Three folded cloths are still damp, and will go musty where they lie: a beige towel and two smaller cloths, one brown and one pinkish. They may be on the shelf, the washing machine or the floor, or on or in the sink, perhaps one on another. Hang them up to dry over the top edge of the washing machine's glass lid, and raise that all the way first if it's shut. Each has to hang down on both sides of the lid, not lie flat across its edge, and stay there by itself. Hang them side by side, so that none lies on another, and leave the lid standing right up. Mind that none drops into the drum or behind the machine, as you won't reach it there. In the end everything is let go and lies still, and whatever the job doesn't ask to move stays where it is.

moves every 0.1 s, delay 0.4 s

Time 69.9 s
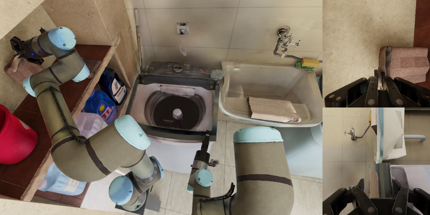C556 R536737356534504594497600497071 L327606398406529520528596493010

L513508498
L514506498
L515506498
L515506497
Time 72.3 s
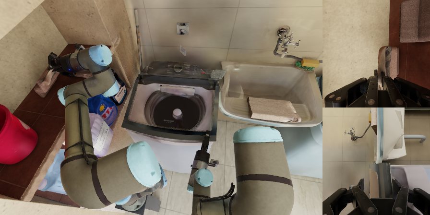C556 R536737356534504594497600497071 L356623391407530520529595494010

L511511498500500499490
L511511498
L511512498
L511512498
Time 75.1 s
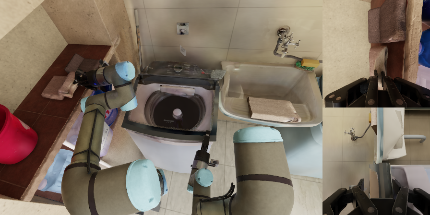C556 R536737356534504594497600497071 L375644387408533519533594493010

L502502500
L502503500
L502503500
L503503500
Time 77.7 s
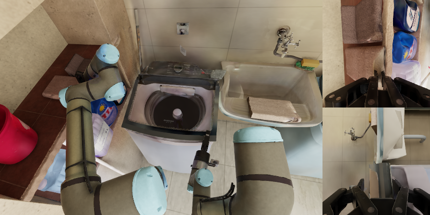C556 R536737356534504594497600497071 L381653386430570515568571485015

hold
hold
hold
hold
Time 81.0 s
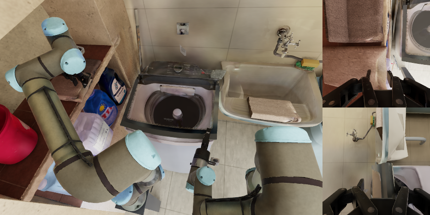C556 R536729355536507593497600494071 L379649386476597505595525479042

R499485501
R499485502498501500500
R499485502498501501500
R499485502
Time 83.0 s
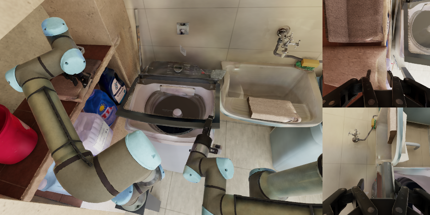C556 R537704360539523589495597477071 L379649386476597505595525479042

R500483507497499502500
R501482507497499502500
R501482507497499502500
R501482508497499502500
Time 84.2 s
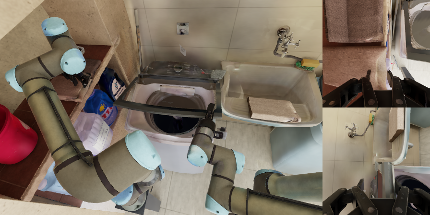C556 R538690367534539585492592461071 L379649386476597505595525479042

R502480512498497502500
R502481512498497503500
R502481513499497503500
R503482513498497503500
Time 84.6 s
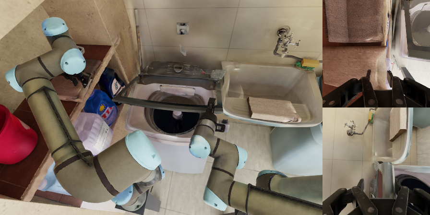C556 R539684370532544584491589456071 L379649386476597505595525479042

R503482514498497502500
R503481514498498503500
R503481515498498503500
R503481516498497503500
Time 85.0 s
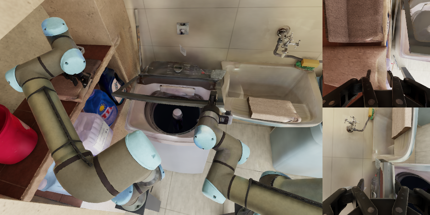C556 R540678374527548583490588453071 L379649386476597505595525479041

R503481517498497503500
R503481517498497503500
R504481518497497504500
R504481519497497504500
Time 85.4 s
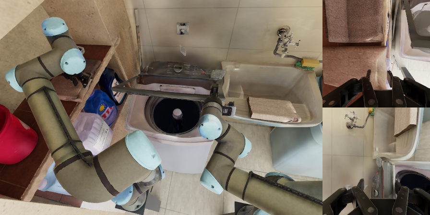C556 R540672379523552582489585449071 L379649386476597505595525479041

R504481521497497505500
R505482521498497504500
R505482522498497505500
R505482523497498505500
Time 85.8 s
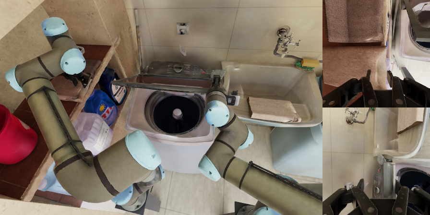C556 R541666386517556581488583445071 L379649386476597505595525479041

R506481525497498505500
R506482526497497505500
R505486522498498504500
R504489519498499504500
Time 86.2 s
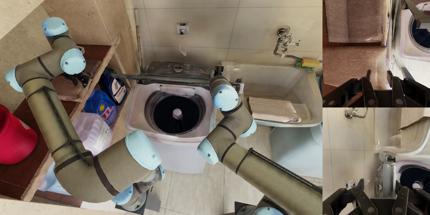C556 R543660393510560579486580442071 L379649386476597505595525479041

R503492515498499503500
R503491515498499503500
R502493510
R503493511499499502500
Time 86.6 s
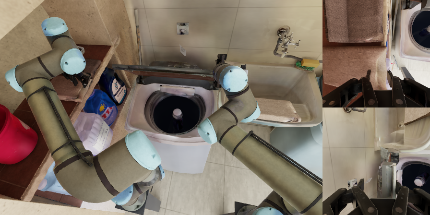C556 R545655402504563577483577438071 L379649386476597505595525479041

R503493512499499503500
R504492515499499504500
R504493515499500503500
R503494513499499503500
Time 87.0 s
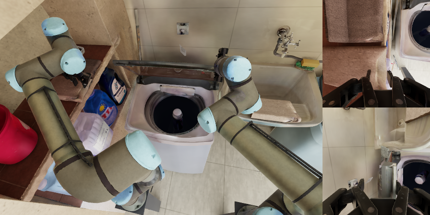C556 R546652406502566575481574436071 L379649386476597505595525479041

R503494514499499503500
R503494514498499503500
R504493516498500503500
R504494515498500503500
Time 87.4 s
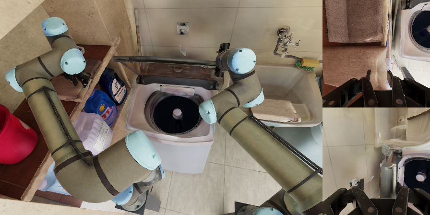C556 R547650411498567574479572434071 L379649386476597505595525479041

R504494515499500503500
R503496510
R503496511499500502500
R503496512498500503500
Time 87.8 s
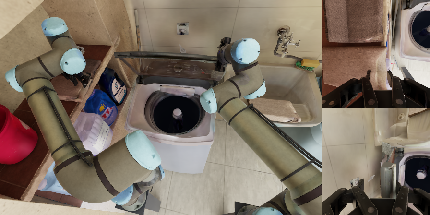C556 R548648416495569572477570432071 L380649386476597505595525479041

R504495516498500504500
R504496516499500503500
R504496516499500503500
R503496514499499503500
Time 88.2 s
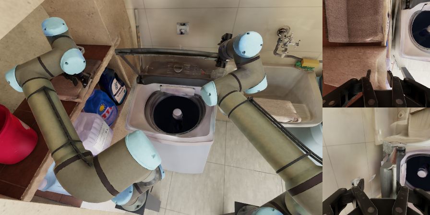C556 R549647421492570571475568431071 L380649386476597505595525479041

R503497514498500503500
R504497515498500503500
R504497516498501503500
R504497516498500503500
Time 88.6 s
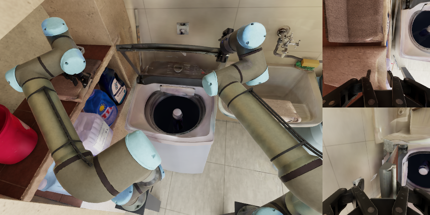C556 R550646426489571570472565430071 L380649386476597505595525479041

R504498516498500503500
R504498516498500504500
R503498511
R503499511499501502500
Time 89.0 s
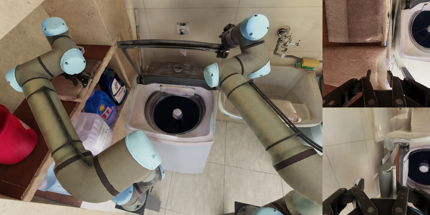C556 R551645432486572568470562428071 L380649386476597505595525479041

R503499512499501502500
R504499516499501503500
R504500516498500504500
R504500516498500504500
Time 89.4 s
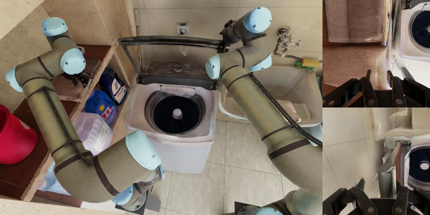C556 R552644436484573566468559426071 L380649386476597505595525479041

R504500516498501504500
R504500513
R504500513498501502500
R503501514498501503500
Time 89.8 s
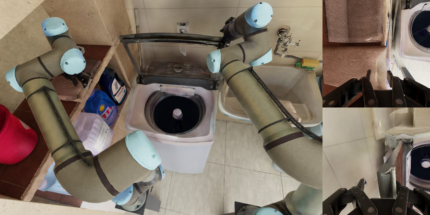C556 R553644442481574565465557425071 L380649386476597505595525479041

R504501517498501504500
R504501516498501504500
R504502515498501503500
R504502514498501502500
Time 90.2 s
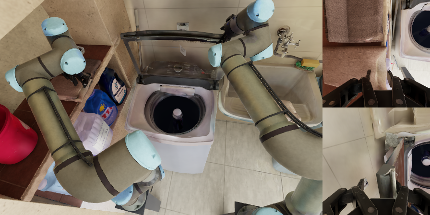C556 R555644447479574563462554425071 L380649386476597505595525479041

R503501513499501502500
R502500509
R502501507499501502500
R502501507
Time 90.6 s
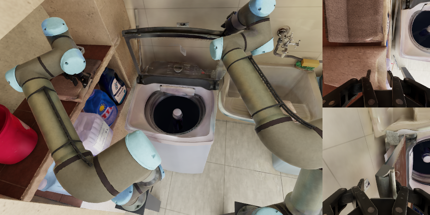C556 R556645452477575562459550424071 L380649386476597505595525479041

R502502509498501502500
R502501509
R502502508499501502500
R502501507
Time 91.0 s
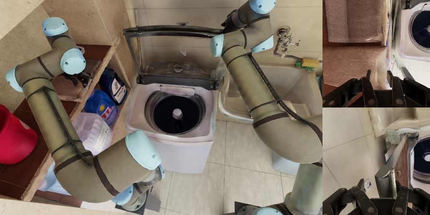C556 R557645456476575561457548423071 L380649386476597505595525479041

R501501506499501502500
R501500506
R501501505
R501501505500500501500
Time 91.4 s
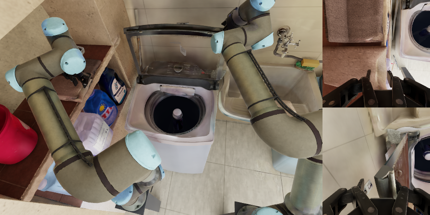C556 R557646459475576560455546423071 L380649386476597505595525479041

R501501504
R501500504
R501500503499501501500
R501500503
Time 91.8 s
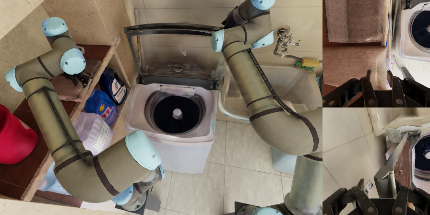C556 R558646461474576560454545423071 L380649386476597505595525479041

R501501503
R500501503
R500501503
R500501503
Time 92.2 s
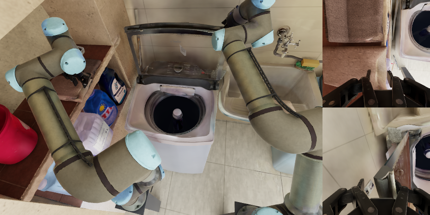C556 R558646462473576559453544423071 L380649386476597505595525479041

R501501503499500501500
R501500503
R501500503
R500501503
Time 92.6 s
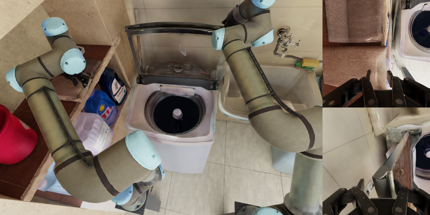C556 R558647463473576559453543423071 L380649386476597505595525479041

R501501502
hold
hold
hold
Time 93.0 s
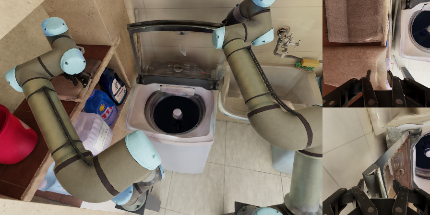C556 R559647464473576558453542423071 L380649386476597505595525479041

hold
R511489500
R523477499
R532468499
R532469498
R532469498
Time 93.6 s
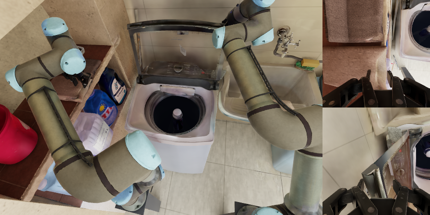C556 R559646464473576558452542423071 L380649386476597505595525479041

R533470498
R521481499
R508493500
hold
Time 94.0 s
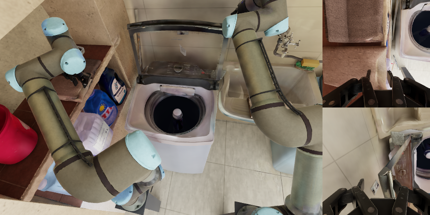C556 R570636464473576558452542423071 L380649386476597505595525479041

hold
R500505500498502501500
R503518499495505502500
R506537498489510502500
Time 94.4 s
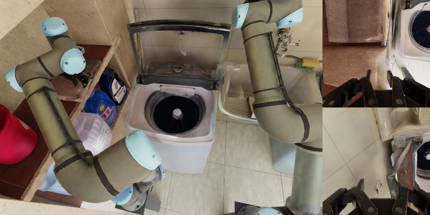C556 R577629463473576558452542423071 L380649386476597505595525479041

R510556494484514502500
R514569489480519502500
R517587483477523502500
R519591474475527500500
R522596465474530498500
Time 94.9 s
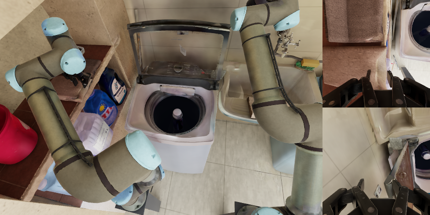C556 R578638463476581554445534424071 L380649386476597505595525479041

R524598456473532495500
R526596447474532493500
R527591439475531490500
R528583434477530487500
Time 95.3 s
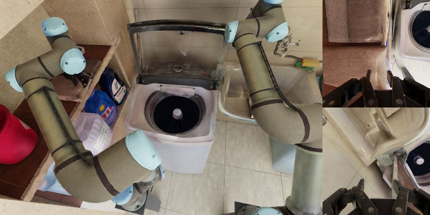C556 R585670456488594532423512437071 L380649386476597505595525479041

R527573433479528485500
R526563433481526484500
R524552436484522484500
R522541442487518484500
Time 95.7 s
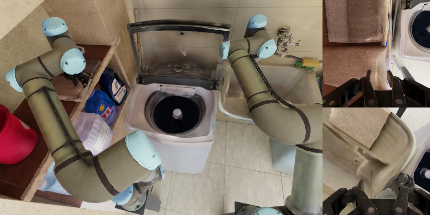C556 R595706436505600501405505470071 L380649386476597505595525479041

R518531452490514486500
R514521463493510489500
R508512477496506494500
R503503490499502498500
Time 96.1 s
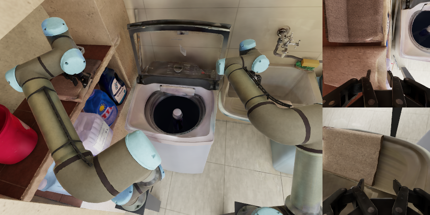C556 R605730412521594473402521499071 L380649386476597505595525479041

R500499498
hold
hold
hold
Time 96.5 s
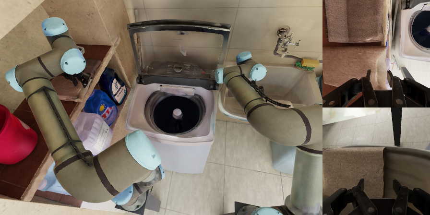C556 R609738400528588462406533508071 L380649386476597505595525479041

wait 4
L500501500500500501509
L500502500500500501509
L501503500500499501508
L501503500
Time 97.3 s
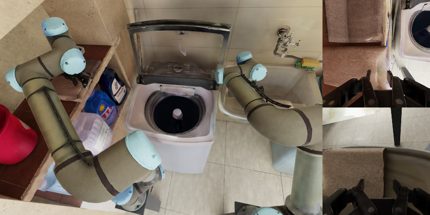C556 R609737400528588463406533508071 L380649386476597505595525479041

L501503500
L500503500
L500503500500500501500
L501503500
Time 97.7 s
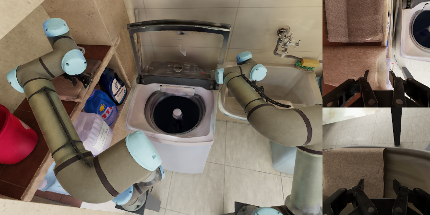C556 R609737400528588463406533508071 L379649386475597505594526480051

L501503500
L501503500500500501500
L500503500
L501503500
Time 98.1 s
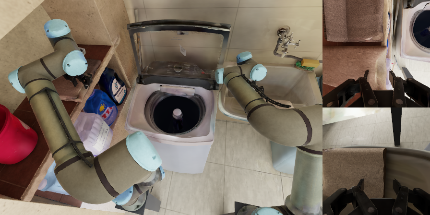C556 R609737400528588463406533508071 L379650386474596505594526480051

L501502500
L501502500500500501500
L500502500
L500503500
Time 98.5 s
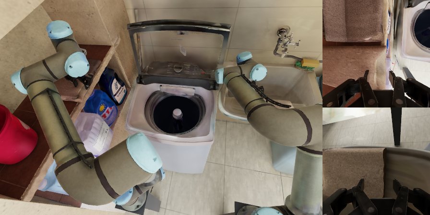C556 R609737400528588463406533508071 L380652386473596505594527480051

L500503499501500501500
L501503499
L501503499
L501503500
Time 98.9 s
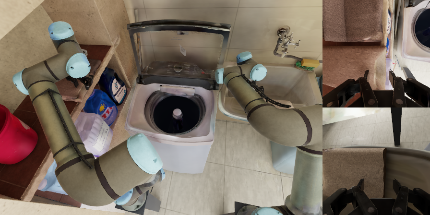C556 R609737400528588463406533508071 L380652386472596505594528480051

L500503500500500501500
L500503500
L500503500
L501503500
